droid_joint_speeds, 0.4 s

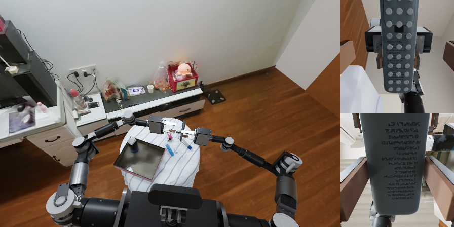R joints -26 61 13 -94 154 24 4, 492 -34 254, 6 100 0, 0 0 -100, 43. L joints 13 69 -14 -79 -158 38 -11, 531 28 255, -6 -100 0, 0 0 100, 73. Camera -72 18 1165, 62 4 -78, 10 -99 3

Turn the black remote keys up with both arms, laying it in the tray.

[-0.09, 0.01, 0.15, 0.01, -0.27, 0.07, 0.20, 1.00, 0.11, 0.13, -0.18, 0.02, 0.34, -0.03, -0.22, 0.00]
